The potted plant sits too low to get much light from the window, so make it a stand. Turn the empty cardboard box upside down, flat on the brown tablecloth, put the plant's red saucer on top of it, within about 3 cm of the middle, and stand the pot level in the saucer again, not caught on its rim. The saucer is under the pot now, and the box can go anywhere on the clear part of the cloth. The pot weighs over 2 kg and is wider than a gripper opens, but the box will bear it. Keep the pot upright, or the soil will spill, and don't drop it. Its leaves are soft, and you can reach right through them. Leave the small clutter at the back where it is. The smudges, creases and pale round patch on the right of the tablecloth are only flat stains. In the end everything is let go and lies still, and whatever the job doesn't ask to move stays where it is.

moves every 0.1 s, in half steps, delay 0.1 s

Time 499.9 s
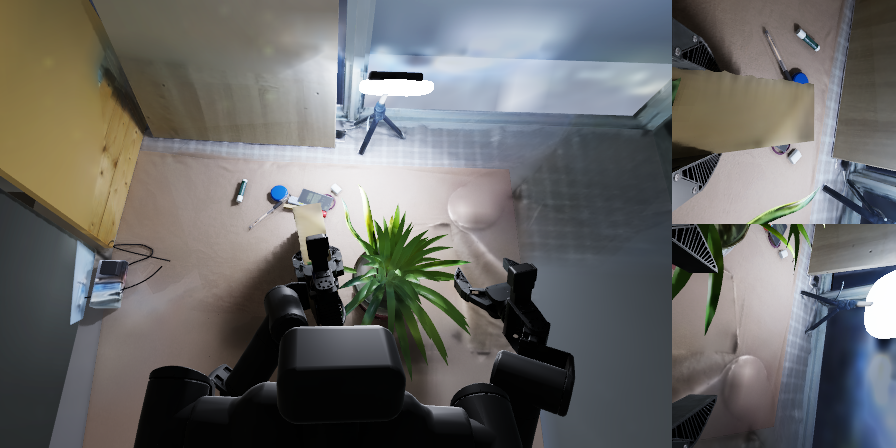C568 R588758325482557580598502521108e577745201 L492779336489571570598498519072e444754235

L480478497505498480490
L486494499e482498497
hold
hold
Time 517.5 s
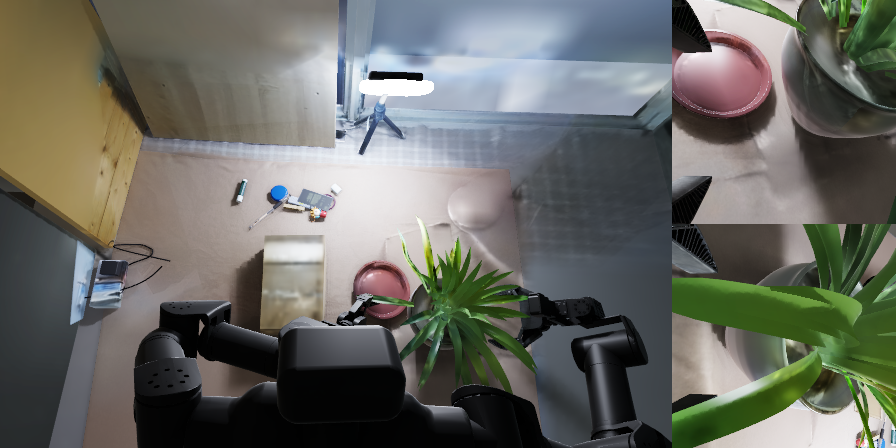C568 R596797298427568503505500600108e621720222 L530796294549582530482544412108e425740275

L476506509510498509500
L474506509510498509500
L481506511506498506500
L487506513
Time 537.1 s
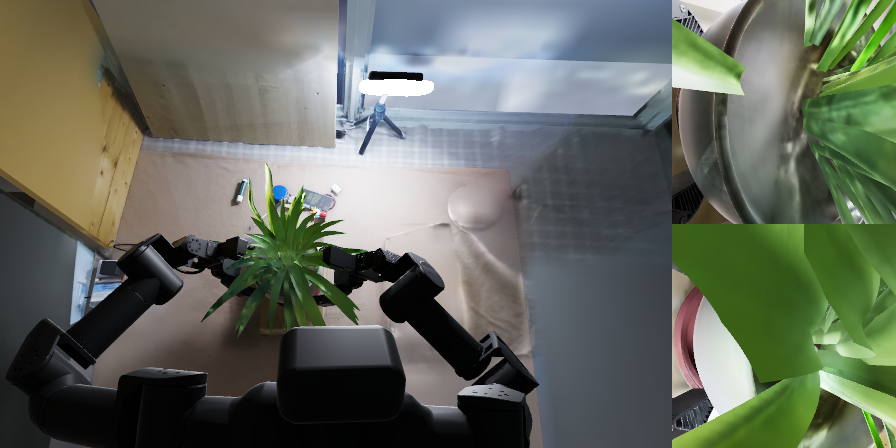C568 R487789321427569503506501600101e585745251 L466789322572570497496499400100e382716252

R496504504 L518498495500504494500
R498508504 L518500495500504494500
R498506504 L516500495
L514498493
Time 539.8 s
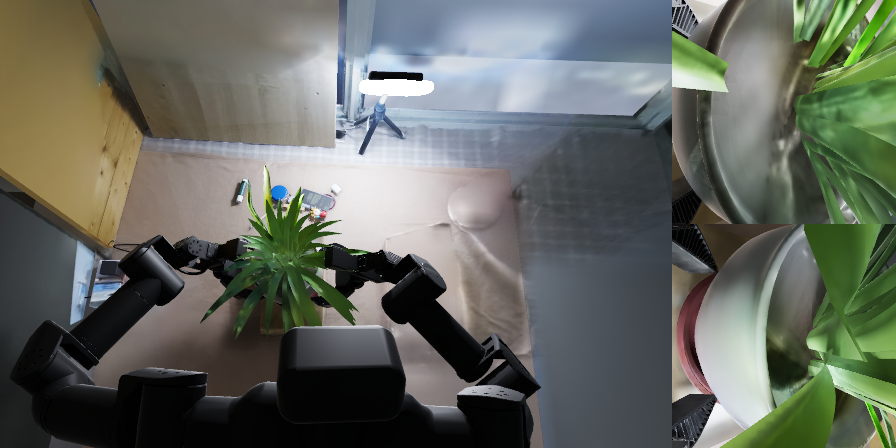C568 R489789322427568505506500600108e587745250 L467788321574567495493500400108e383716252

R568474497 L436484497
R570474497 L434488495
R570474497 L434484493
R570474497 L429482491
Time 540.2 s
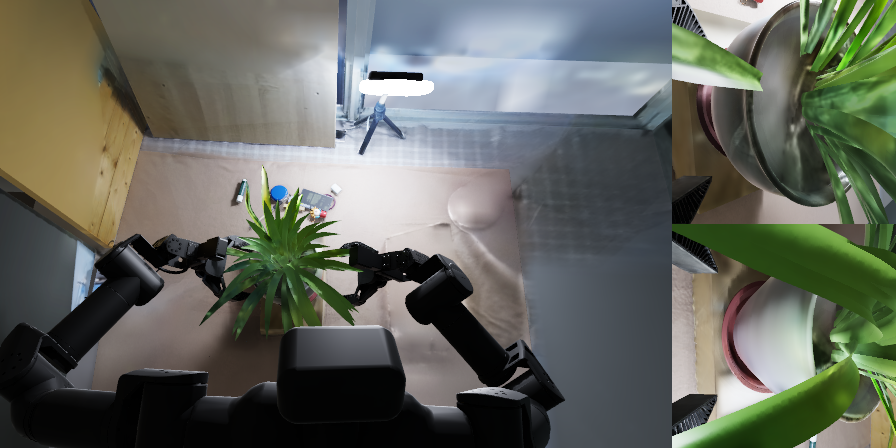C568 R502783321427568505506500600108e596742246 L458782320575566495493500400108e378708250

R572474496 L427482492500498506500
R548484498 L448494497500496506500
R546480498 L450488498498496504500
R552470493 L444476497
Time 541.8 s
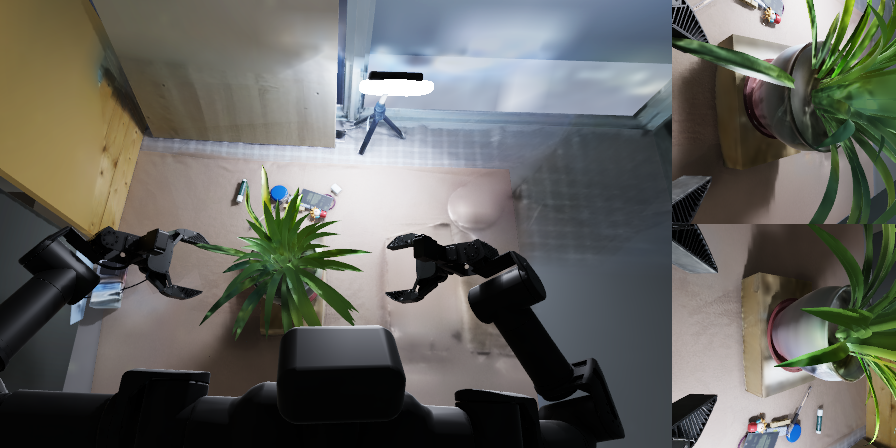C568 R531765320427568505506500600108e613729237 L433765317574567495494500400108e372680248

L496502502
hold
hold
hold
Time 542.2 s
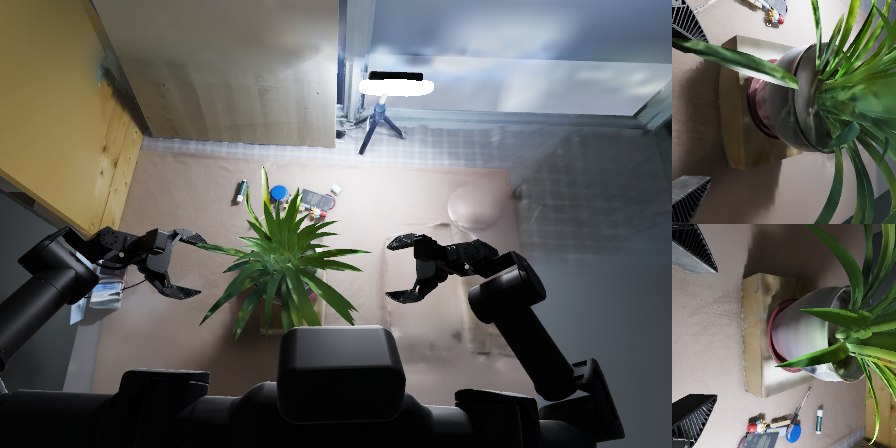C568 R531765319427568505506500600108e613729237 L433765318574568495494500400108e372680248

hold
hold
hold
hold
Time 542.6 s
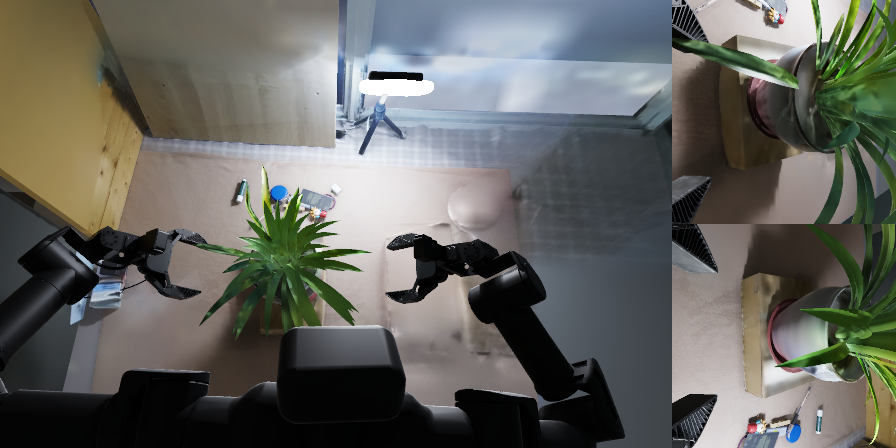C568 R531765319427568505506500600108e613729237 L433765317574568495494500400108e372680248

hold
hold
hold
hold
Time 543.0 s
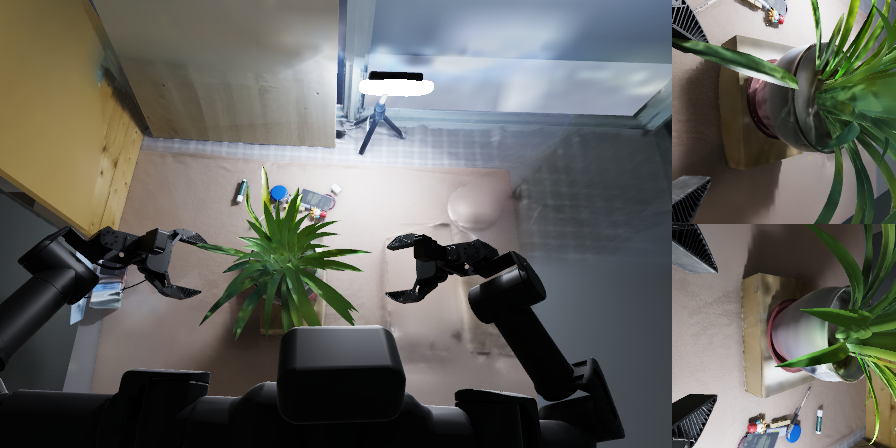C568 R531765319427568505506500600108e613729237 L433765318574568495494500400108e372680248

hold
hold
hold
hold
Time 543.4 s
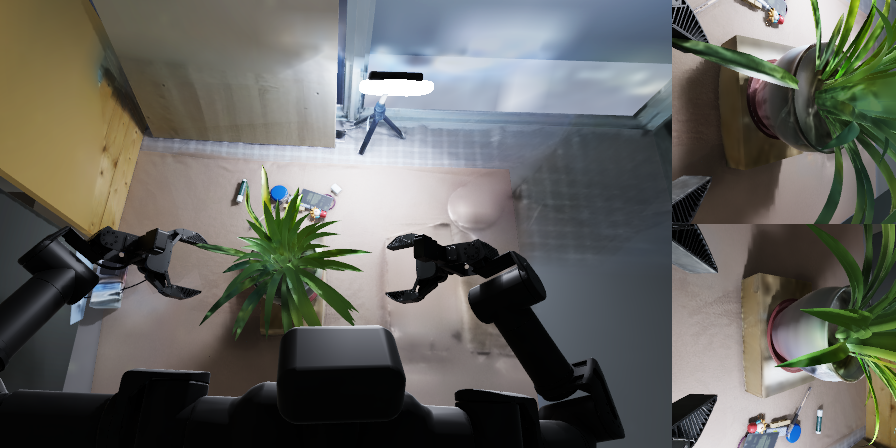C568 R531765319427568505506500600108e613729237 L433765318574568495494500400108e372680248

done
